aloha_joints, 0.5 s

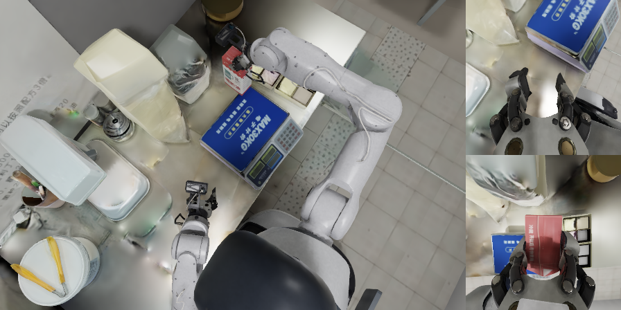R joints -102 20 108 -84 18 6 53, 503 -537 322, 56 -5 -83, -7 -100 1, 60. L joints 57 -76 -40 -121 58 1 -70, 338 -105 205, 36 -68 -64, -88 -47 0, 51. Camera 201 -83 1214, 13 -18 -98, -82 -57 0
[1.000, -1.321, -0.699, -2.112, 1.016, 0.018, -1.225, 0.42, -1.778, 0.355, 1.878, -1.473, 0.312, 0.103, 0.926, 0.50]

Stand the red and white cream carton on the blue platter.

[1.000, -1.321, -0.699, -2.112, 1.016, 0.018, -1.225, 0.42, -1.332, -0.264, 1.934, -1.953, -0.263, 0.240, 1.500, 0.38]
